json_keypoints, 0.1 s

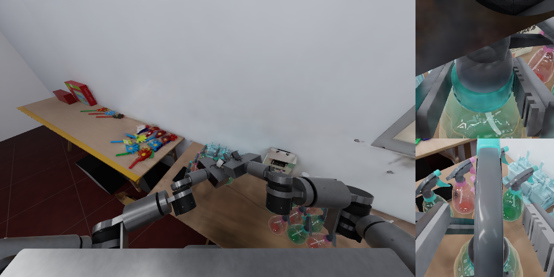R 501 -104 385, 72 39 -58, 48 -88 0, 41. L 500 -106 341, 58 -73 -37, -78 -62 -1, 32. Base. Camera 77 0 895, 75 0 -66, 0 -100 0
{"right": {"points": [415.2, -150.3, 453.9, 486.9, -76.9, 384.6, 515.9, -130.5, 384.6]}, "left": {"points": [430.2, -18.6, 385.3, 479.5, -121.9, 340.9, 519.9, -89.8, 341.3]}, "base": [0.0, 0.0, 0.000]}

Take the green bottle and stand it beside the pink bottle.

{"right": {"points": [407.5, -152.7, 460.7, 478.9, -79.3, 391.1, 507.5, -132.1, 390.8]}, "left": {"points": [430.2, -18.6, 385.4, 491.9, -112.0, 341.0, 507.5, -99.6, 341.1]}, "base": [0.0, -0.1, -0.001]}
